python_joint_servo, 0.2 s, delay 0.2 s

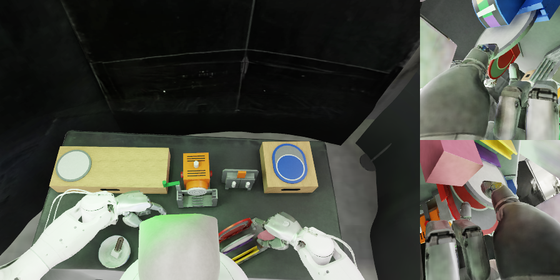R joints -55 -70 119 121 -117 -4 26, 269 -226 132, -1 47 -88, -92 -36 -18, 31, tips -49 -75 198, -46 -114 198, -26 -78 97, -6 -80 91, 13 -87 80. L joints 17 -66 53 110 -105 15 28, 293 129 147, -35 -56 -75, 85 -53 0, 31, tips -46 77 195, -45 115 195, -25 78 97, -4 81 92, 15 85 82. Camera 48 -43 1220, 48 0 -88, 4 -100 2
right.servo_j([-0.967, -1.226, 2.074, 2.119, -2.034, -0.069, 0.447])
right.gripper.move(0.031)
right.move_thumb(-0.049, -0.075, 0.198)
right.move_index(-0.046, -0.114, 0.198)
right.move_middle(-0.026, -0.078, 0.097)
right.move_ring(-0.006, -0.080, 0.091)
right.move_little(0.013, -0.087, 0.080)
left.servo_j([0.292, -1.153, 0.924, 1.928, -1.831, 0.267, 0.494])
left.gripper.move(0.031)
left.move_thumb(-0.046, 0.077, 0.195)
left.move_index(-0.045, 0.115, 0.195)
left.move_middle(-0.025, 0.078, 0.097)
left.move_ring(-0.004, 0.081, 0.092)
left.move_little(0.015, 0.085, 0.082)

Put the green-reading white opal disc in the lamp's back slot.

right.gripper.move(0.033)
right.move_thumb(-0.048, -0.075, 0.198)
left.servo_j([0.514, -1.187, 0.686, 1.947, -1.731, 0.255, 0.523])
left.gripper.move(0.033)
